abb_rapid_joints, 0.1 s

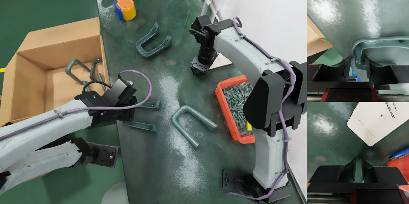R joints 27 141 121 -64 8 53, 423 -87 15, 15 -8 -98, -44 -90 1, 18. L joints -33 76 35 -34 -9 -32, 181 201 16, 29 0 -96, 0 -100 0, 47. Camera 86 14 610, 27 13 -95, 17 -98 -8
T_ROB_R: MoveAbsJ [27.5,140.6,120.6,-64.3,8.1,53.0], vmax, fine, tool0;
T_ROB_R: g_MoveTo 17.6;
T_ROB_L: MoveAbsJ [-33.0,76.4,34.9,-34.4,-8.7,-32.1], vmax, fine, tool0;
T_ROB_L: g_MoveTo 47.1;

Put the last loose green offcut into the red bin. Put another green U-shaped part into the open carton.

T_ROB_R: MoveAbsJ [27.8,143.9,119.7,-61.7,7.8,52.9], vmax, fine, tool0;
T_ROB_R: g_MoveTo 0.0;
T_ROB_L: MoveAbsJ [-33.3,77.6,31.1,-28.4,-11.1,-32.8], vmax, fine, tool0;
T_ROB_L: g_MoveTo 2.6;
